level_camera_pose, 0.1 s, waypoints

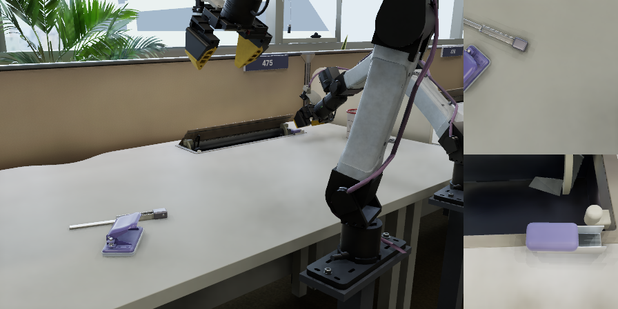R 263 328 1593, -48 64 61, 80 2 60, 74. L -21 58 837, -35 87 34, 72 2 69, 94. Camera 380, 0 27 96, 100 0 0
R566582648452564561580502560074 L495515459465587534572502569094

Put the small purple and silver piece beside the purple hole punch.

R567579651454561564581501558074
